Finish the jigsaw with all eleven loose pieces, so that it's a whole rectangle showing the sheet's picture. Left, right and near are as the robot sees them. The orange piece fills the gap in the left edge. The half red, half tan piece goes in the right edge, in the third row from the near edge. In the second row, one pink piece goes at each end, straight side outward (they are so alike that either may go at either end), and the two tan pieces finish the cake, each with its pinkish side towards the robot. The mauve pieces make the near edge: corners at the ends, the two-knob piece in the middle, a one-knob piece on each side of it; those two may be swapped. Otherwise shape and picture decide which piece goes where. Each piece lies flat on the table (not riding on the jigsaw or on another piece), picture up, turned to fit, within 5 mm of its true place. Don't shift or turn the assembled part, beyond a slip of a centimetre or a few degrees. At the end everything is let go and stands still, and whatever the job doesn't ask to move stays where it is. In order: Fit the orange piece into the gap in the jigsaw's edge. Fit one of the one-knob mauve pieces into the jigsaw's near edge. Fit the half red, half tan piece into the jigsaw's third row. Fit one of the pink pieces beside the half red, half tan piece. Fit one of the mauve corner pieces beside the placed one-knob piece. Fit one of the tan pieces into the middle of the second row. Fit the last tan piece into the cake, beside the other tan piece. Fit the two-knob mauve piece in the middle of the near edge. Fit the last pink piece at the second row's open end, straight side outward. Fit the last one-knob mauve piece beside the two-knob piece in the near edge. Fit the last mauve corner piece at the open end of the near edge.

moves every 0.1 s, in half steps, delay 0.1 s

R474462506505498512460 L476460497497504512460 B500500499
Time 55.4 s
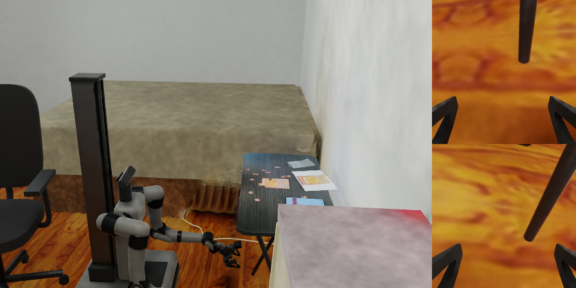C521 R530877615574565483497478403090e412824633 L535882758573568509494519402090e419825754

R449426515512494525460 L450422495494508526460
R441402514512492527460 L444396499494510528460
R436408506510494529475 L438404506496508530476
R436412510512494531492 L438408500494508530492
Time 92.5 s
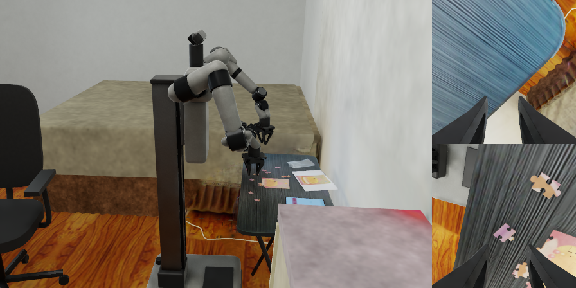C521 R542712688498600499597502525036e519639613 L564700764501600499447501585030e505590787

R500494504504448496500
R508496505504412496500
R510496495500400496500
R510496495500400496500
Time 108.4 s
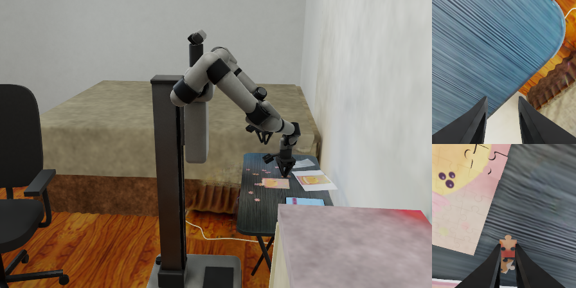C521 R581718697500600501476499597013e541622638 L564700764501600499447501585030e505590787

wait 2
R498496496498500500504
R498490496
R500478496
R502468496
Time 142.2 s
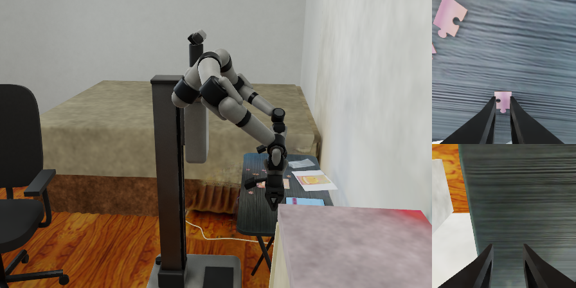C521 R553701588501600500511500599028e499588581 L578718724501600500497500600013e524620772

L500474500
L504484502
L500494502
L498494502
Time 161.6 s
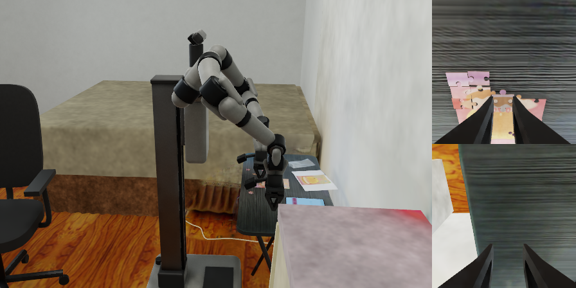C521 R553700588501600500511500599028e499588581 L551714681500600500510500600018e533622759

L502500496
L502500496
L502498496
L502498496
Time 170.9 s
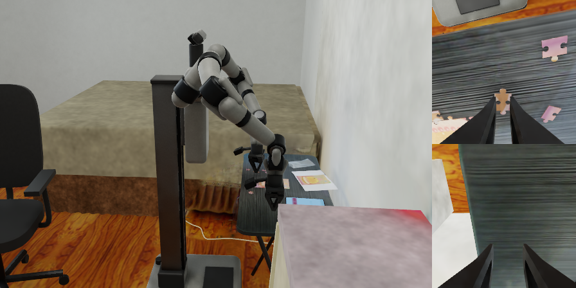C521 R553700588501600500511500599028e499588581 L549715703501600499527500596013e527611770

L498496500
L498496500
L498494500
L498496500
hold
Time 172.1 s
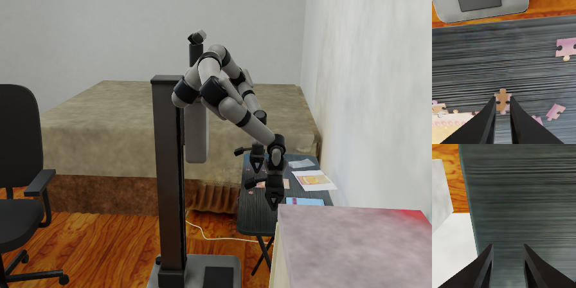C521 R553700588501600500511500599028e499588581 L549713698500600501517499599013e528613768

L513490449498478498490
L514492459498480498490
L510492461498484498490
L510494469498486498490
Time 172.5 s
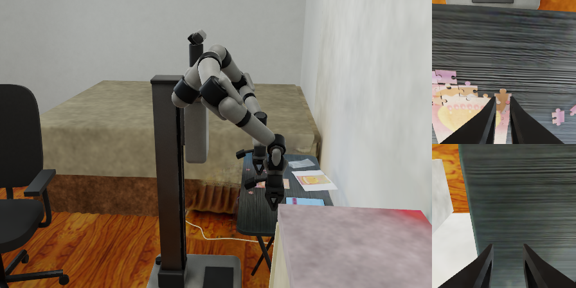C521 R553700588501600500511500599028e499588581 L551712690500600501503499600013e530617765

L509494477498490500490
L507496488498454498490
L508496494498414498490
L498500498498400500490
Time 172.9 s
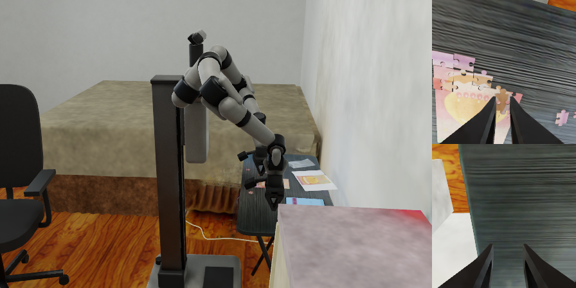C521 R553700588501600500511500599028e499588581 L552711686501600501479500598013e529620764

L498502502498400500490
L500500498498400500490
L500500496498402500490
L501498490498402498490
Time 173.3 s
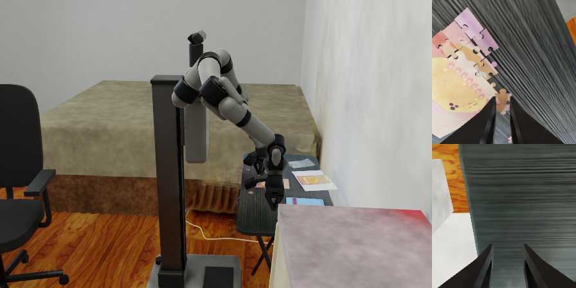C521 R553700588501600500511500599028e499588581 L552712688500600502420499560013e523630764

L501496488496402498490
L503498488496442498490
L503502490498482498490
L506506498
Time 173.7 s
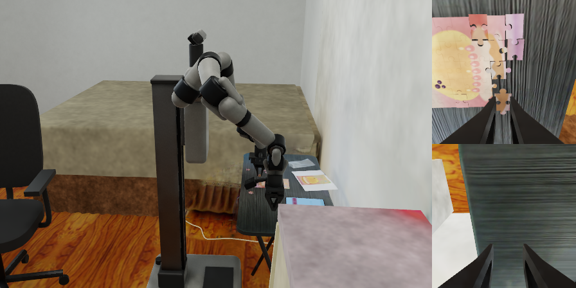C521 R553700588501600500511500599028e499588581 L551712686499600500401499513013e521640758

L510510501
L510512499
L512512497
L510506497
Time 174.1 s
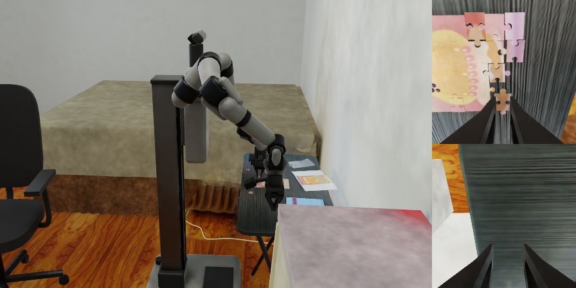C521 R553700588501600500511500599028e499588581 L550714686498600500401498512013e520641757

L510502497
L510498497
L512496497
L510496497
L510496497
L508498500
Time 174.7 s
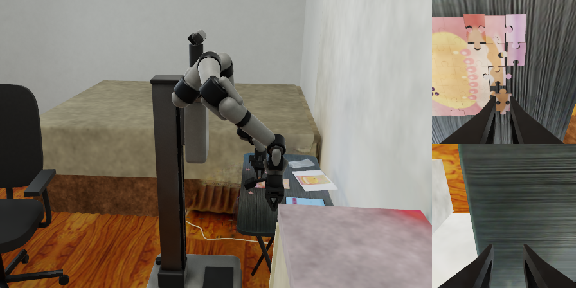C521 R553700588501600500511500599028e499588581 L551715686499600500401499512013e520642757

L506498500
hold
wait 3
L500502502500500500508
L502504502
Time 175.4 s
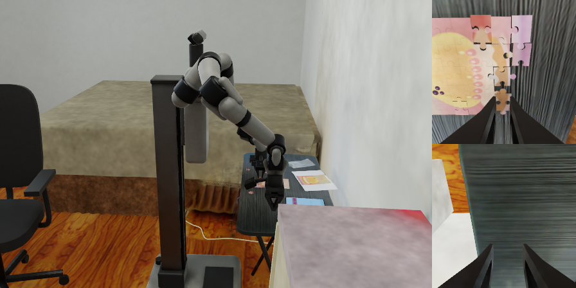C521 R553700588501600500511500599028e499588581 L552715686500600500401500512013e520642757

L500508502
L498508500
L496506498
L496504498
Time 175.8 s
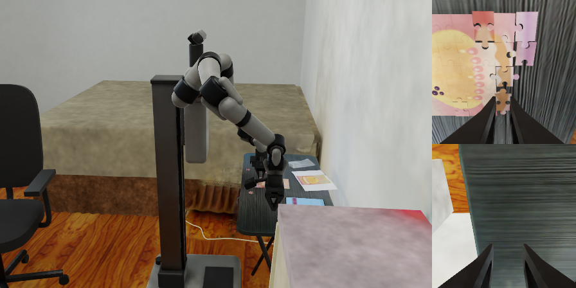C521 R553700588501600500511500599028e499588581 L552716686500600500401500511013e519643757

L498502498
hold
hold
hold
hold
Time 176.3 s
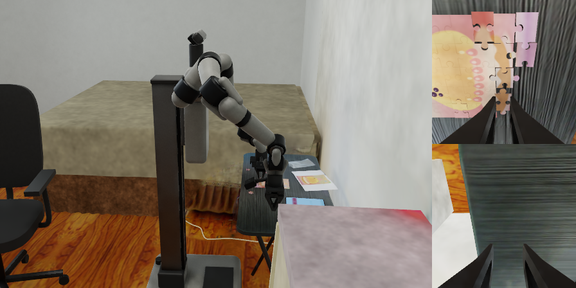C521 R553700588501600500511500599028e499588581 L552716686500600500401500512013e519643757

hold
L498500498
L496500498
L496500496
L496500498
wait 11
L498500500500500500514
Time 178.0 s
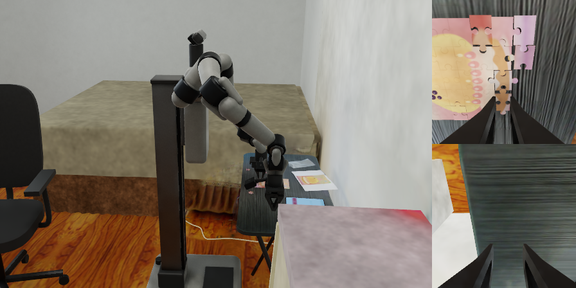C521 R553700588501600500511500599028e499588581 L552717686500600500401500512013e519643756

L498500500500500500509
hold
hold
hold
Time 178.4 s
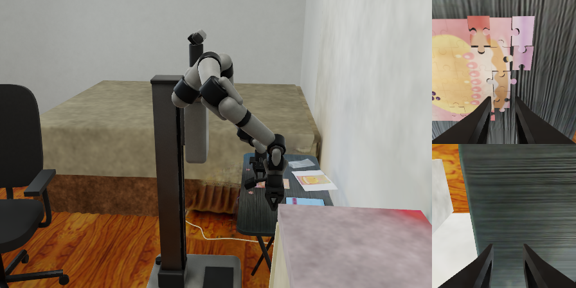C521 R553700588501600500511500599028e499588581 L551717686500600500401500512023e519643756

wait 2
L500486500
L500474500
L504478502
L508488504
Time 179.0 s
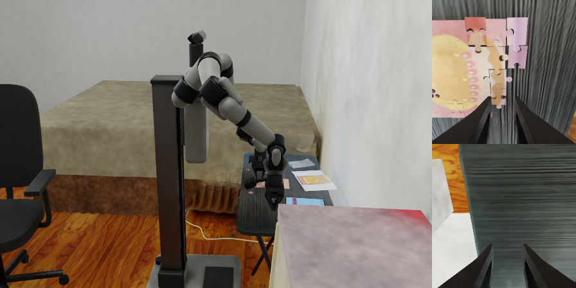C521 R553700588501600500511500599028e499588581 L551715685500600500401500512023e519643757

L502498504
hold
hold
hold
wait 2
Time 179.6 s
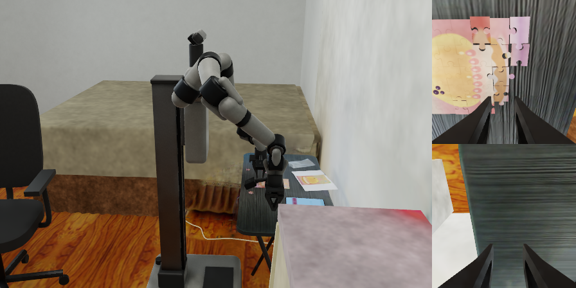C521 R553700588501600500511500599028e499588581 L551714686500600500401500512023e520642757

hold
L511492517500516500500
L520488535500534500500
L533488556502538498500
L538490568502534500500
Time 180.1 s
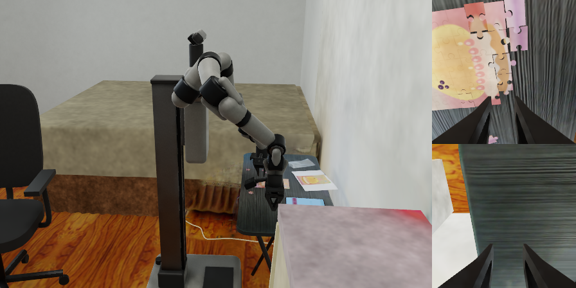C521 R553700587501600500511500599028e499588581 L554713690500600500404500527023e519638762

L529494554500526500500
L529494550500524498500
L523498543498528500500
L525498545500524500500
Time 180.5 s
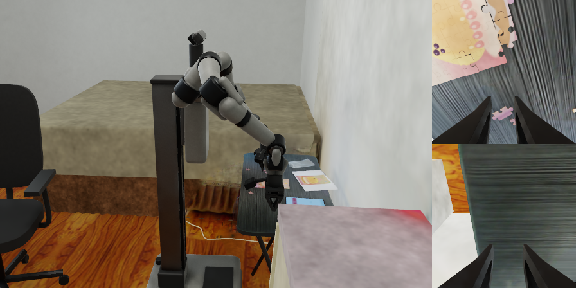C521 R553700587501600500511500599028e499588581 L559712701500600500411500545023e518629771

L520496529500514500500
L513498521500520500500
L511500517498526500500
L515498523498524500500
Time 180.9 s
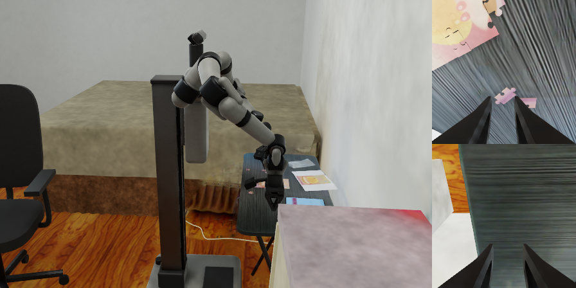C521 R553700587501600500511500599028e499588581 L563712706501600500419500558023e517624774

L511498515500514500500
L506496504498544500500
L500498496498578500500
L506496502500592498500
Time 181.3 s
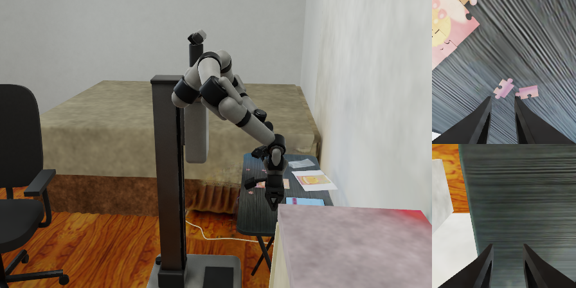C521 R553700587501600500511500599028e499588581 L564712708500600500437500578023e518620775

L506496504500592500500
L502500494498554500500
L503504490498516498500
L500510492
